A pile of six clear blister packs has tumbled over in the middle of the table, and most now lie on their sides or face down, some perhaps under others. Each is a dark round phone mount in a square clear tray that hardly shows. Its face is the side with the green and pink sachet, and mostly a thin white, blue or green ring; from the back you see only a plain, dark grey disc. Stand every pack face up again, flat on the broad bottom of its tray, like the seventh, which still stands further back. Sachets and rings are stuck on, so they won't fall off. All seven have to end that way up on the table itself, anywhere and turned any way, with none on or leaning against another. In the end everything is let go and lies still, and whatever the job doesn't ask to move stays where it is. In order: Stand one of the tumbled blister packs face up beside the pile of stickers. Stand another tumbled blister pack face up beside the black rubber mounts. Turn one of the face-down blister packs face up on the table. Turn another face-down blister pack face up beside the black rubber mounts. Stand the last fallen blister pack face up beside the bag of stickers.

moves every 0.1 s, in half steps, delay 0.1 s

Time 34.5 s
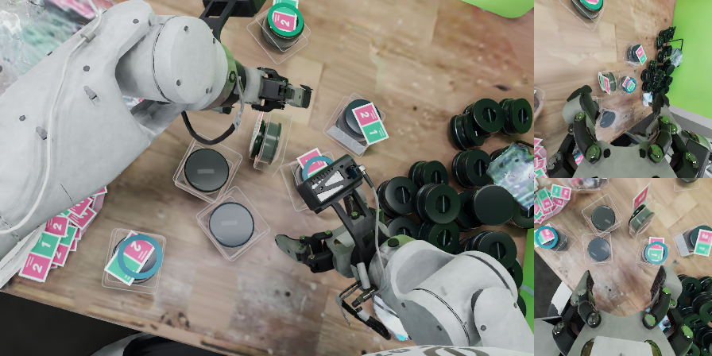C567 R564688295465578551581499558105e625644195 L550676331568570521573436476093e460624255

R457506485496494498500 L450506503490496493500
R465506490496496498500 L458506501492496493500
R465512490496496498500 L460504497491498491500
R461512489496494500500 L454508501490496495500
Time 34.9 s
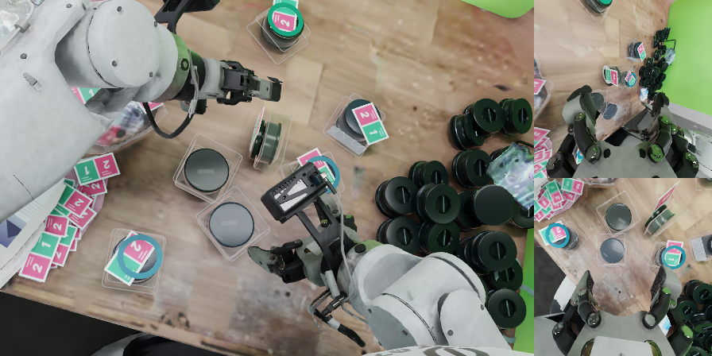C567 R555690292464580547579499561105e621646197 L540676331573567517569430483093e456624252

R468510492 L464504502492498495500
R474506494498496498500 L472504500494498496500
R480504495 L476506500e499506490
R488506499 L482504497496500498500
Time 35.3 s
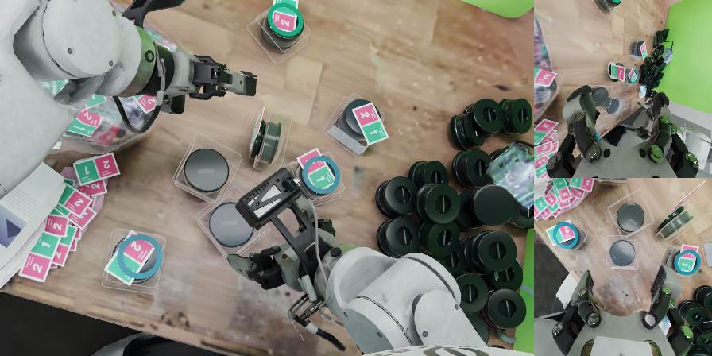C567 R550692291464582545577500563105e619646198 L535677331574565516567427486093e454623251

R492510501 L486502499
R494510506 L486502501496498498500
R494510506 L484502499
R494510506 L482504499496498498500
